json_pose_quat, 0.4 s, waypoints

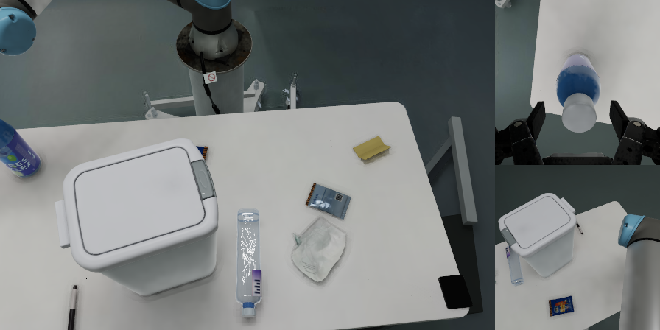R 586 -272 219, 0 0 -100, 77 63 0, 74. Camera 849 441 979, -43 -16 -89, -37 93 1
{"arm": {"position": [0.586, -0.272, 0.219], "rotation": [0.001, 0.428, 0.904, 0.002], "gripper": 0.074}}

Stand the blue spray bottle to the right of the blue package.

{"arm": {"position": [0.586, -0.272, 0.218], "rotation": [0.001, 0.428, 0.904, 0.001], "gripper": 0.034}}
